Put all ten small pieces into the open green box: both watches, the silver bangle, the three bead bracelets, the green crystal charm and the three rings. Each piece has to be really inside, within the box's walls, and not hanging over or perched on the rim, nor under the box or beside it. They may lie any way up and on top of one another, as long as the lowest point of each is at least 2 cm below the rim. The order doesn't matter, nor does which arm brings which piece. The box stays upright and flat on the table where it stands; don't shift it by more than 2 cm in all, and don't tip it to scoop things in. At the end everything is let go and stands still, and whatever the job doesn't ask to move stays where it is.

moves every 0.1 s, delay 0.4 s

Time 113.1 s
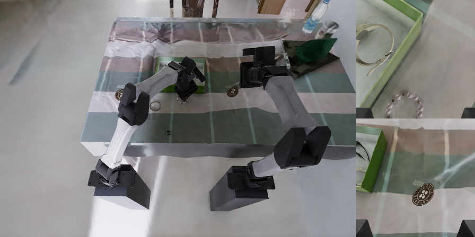C561 R570670388495574567600500508031 L503714398531593518549501413032

L501520495497499503500
L501519495497499503500
L501519494496499503500
L501519494496499503500
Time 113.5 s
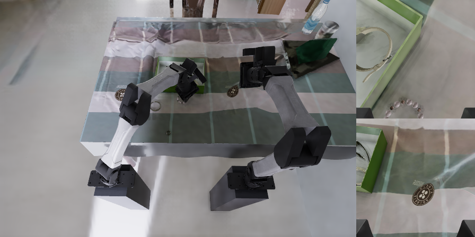C561 R570670388495574567600500508031 L505716399531593519549501413032

L501516495497500503500
L501508497
hold
hold
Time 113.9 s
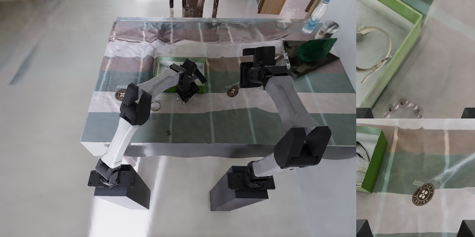C561 R570670388495574567600500508031 L505718399531593518549501413032

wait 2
L501500500500500500468
L500500500500500500468
L499500501500500500482
L499500502500500500494
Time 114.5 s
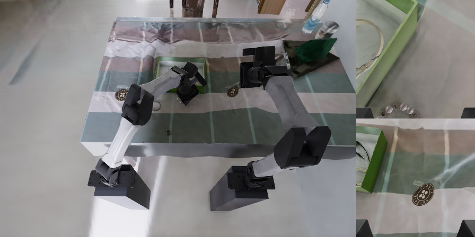C561 R570670388495574567600500508031 L505721398529594516549500413032

L499500502500500500494
L499500502500500500494
hold
hold
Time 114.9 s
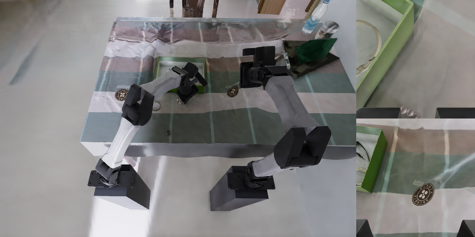C561 R570670388495574567600500508031 L506721397530594516549499413006

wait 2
L498491499
L497483496
L493461493502496498494
L490439492504492496494
L487420500508477491494
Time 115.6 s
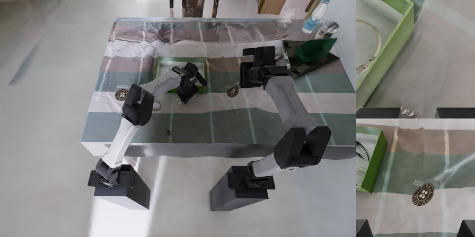C561 R570670388495574567600500508031 L505721397529594515549499413006

L486408511513465486494
L483417522513455483494
L478434529511450483494
L474453536508448484494
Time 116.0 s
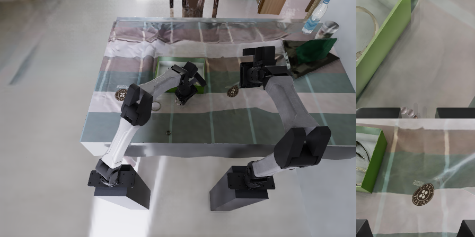C561 R570670388495574567600500508031 L503716394527595514552498415006

L474463540507447484494
L475472556508452485494
L477475573511457485494
L479503575508471489494
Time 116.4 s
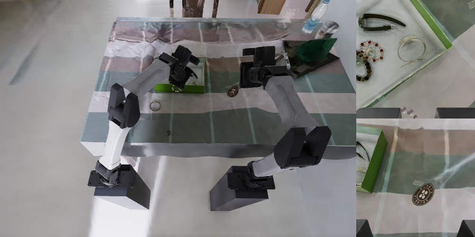C561 R570670388495574567600500508031 L500693402530587538581498442006

L479535566503483495494
L486555545500492498494
L493557530500497499494
L497543514
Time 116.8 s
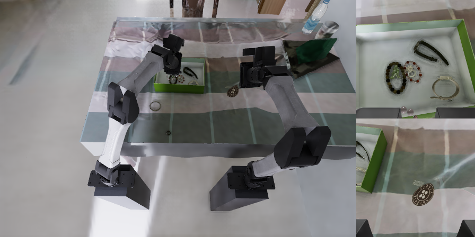C561 R570670388495574567600500508031 L493687420520579558598488483006

L499535505
L499528499
L498522497
L498514497
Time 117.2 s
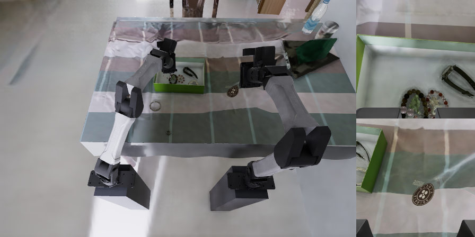C561 R570670388495574567600500508031 L488706437514578561599486494006

L499507498
L499504498499501499516
L499503498500501499516
L499503498499501499515
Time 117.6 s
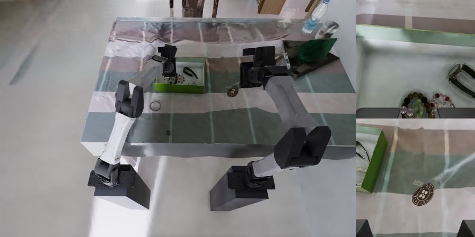C561 R570670388495574567600500508031 L488714437514578561599486494006

L498503497
L499499498
L498498499
L498498499
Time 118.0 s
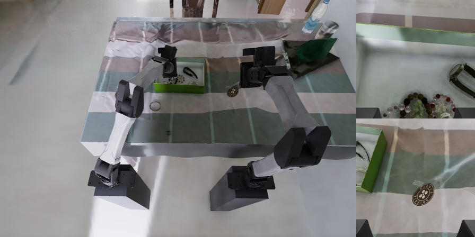C561 R570670388495574567600500508031 L489715438514578561599486494024

L499496500
L499496500
L500496500
L500496500
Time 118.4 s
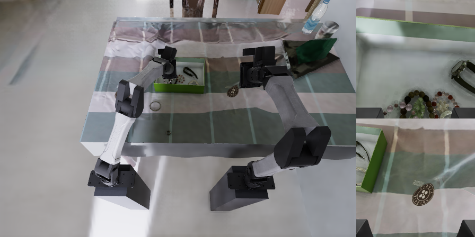C561 R570670388495574567600500508031 L488716437515579560599486494022

L500496500
L501496500
L500496501
L501494502
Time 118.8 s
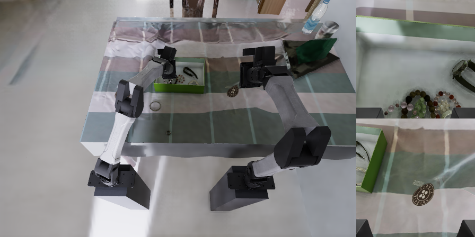C561 R570670388495574567600500508031 L488716437515579560599486494022

L501494502
L501494502
L501494502
L501494502
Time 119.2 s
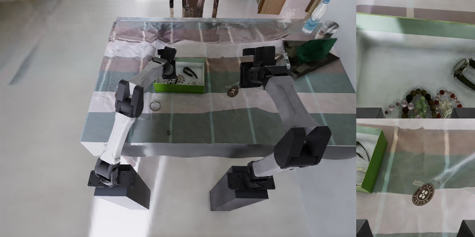C561 R570670388495574567600500508031 L488717437515579559599486494022

L501494502
L501494501
L501494501
L501495501
L501495501
L501496501
L501497501
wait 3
L500489500
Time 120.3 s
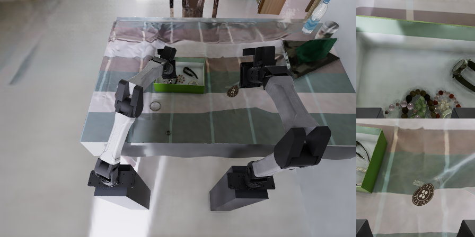C561 R570670388495574567600500508031 L488716437515579560599486494022

L500480498502500499500
L500459492
L498443484
L497440464498506502500
L496445450495512505500
L498468433489522511500
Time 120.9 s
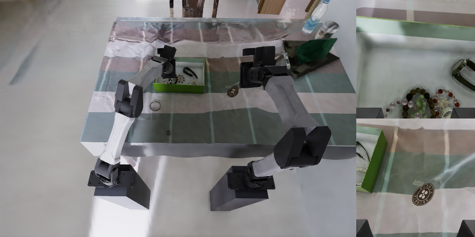C561 R570670388495574567600500508031 L488713436515579560599486494022

L502491422485530515500
L505515416480537518500
L504528414478541519500
L502532415479542519516
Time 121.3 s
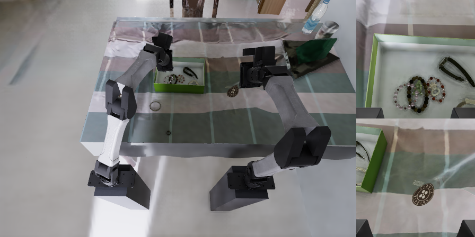C561 R570670388495574567600500508031 L483689425516580558599488489022

L501531415480541518516
L500529417483537515513
L500529419486532512500
L498530427489522509500
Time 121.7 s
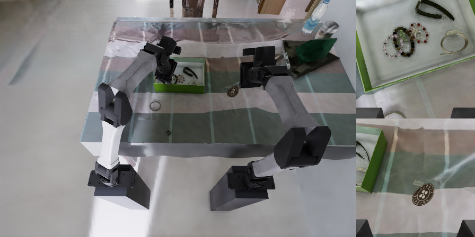C561 R570670388495574567600500508031 L483687398517592535591499458026

L498529435492514506500
L498526448495507504500
L497524454496503504500
L498520466496500503500
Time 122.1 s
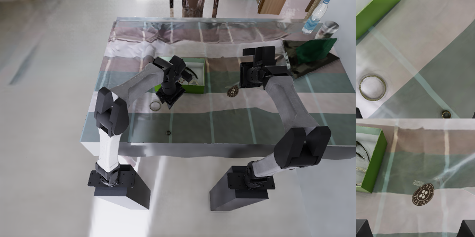C561 R570670388495574567600500508031 L483693372511599513569501428043

L497518475496499503500
L497515485497498503500
L497513489497499503500
L499511491497499503500
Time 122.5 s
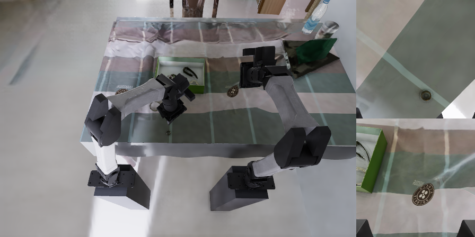C561 R570670388495574567600500508031 L483699356510599508561501421043

L499511492498500503500
L499511492498500503500
L499511492498500503500
L498509494498500503500
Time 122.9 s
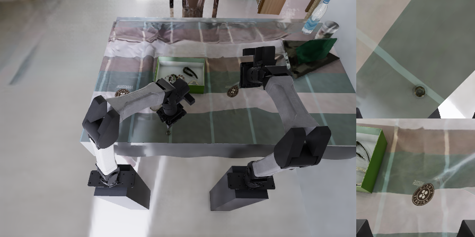C561 R570670388495574567600500508031 L482700353509599508562500422043

L498507497
L499506499
L499505499
L499504499
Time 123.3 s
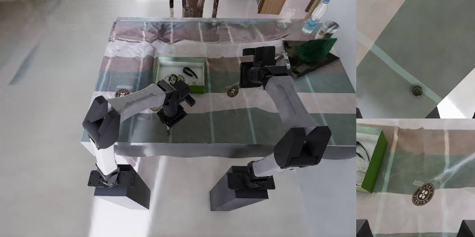C561 R570670388495574567600500508031 L482701351509599507562500422043

L499504500
L499504500
L500503500
L500502500
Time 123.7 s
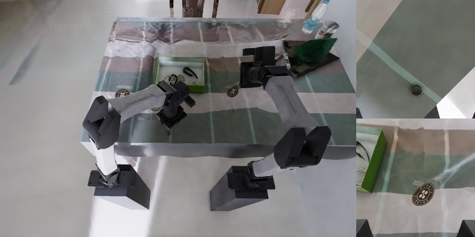C561 R570670388495574567600500508031 L482702351508599506562500422043

hold
hold
hold
L498506499499500501500
L496512497498500502500
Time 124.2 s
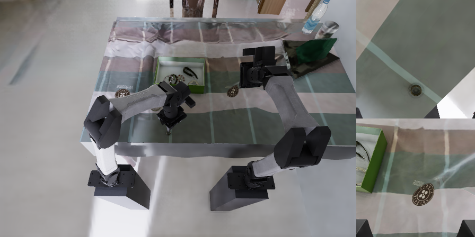C561 R570670388495574567600500508031 L482702350507600506562500422043

L497524498
L499533499
L500534500
L500531500
L502524501500500500500
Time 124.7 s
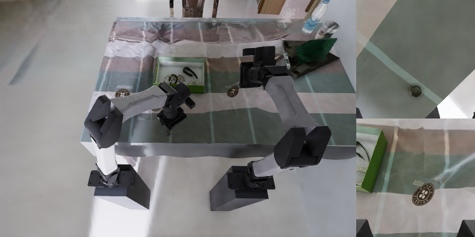C561 R570670388495574567600500508031 L482705350507600505562500422043

L503519502
L502513501
L502509502500500499500
L501505501
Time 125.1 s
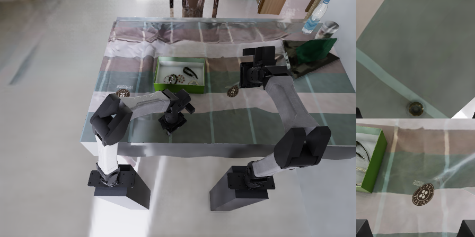C561 R570670388495574567600500508031 L483716351506600504562500422043

hold
hold
hold
L499500500
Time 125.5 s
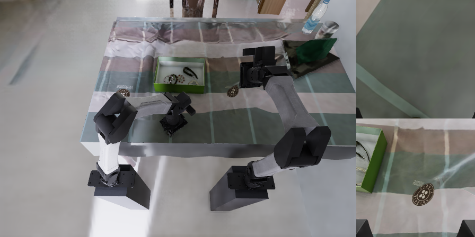C561 R570670388495574567600500508031 L484721352507600505562500422043

hold
L499500500500500500460
L499500500500500500460
L498499500500499500472
L498499500500499500484
L499500500500499500484
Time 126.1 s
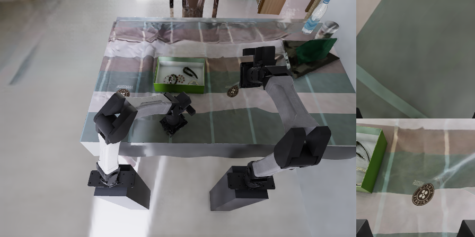C561 R570670388495574567600500508031 L484721352507600505562499421036

L499500499500500500484
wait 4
L499494505
L499489511
L503476528
L508464549
L515455573508498493490
L516451582512498490490
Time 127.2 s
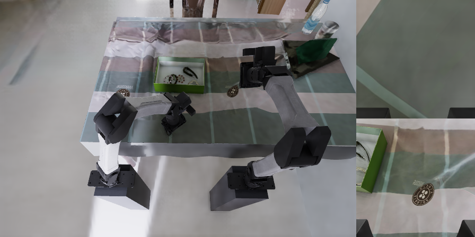C561 R570670388495574567600500508031 L484721351507600505562499421016

L513454585516495487490
L512457585519493485490
L510461585521491483490
L511463587524489481490
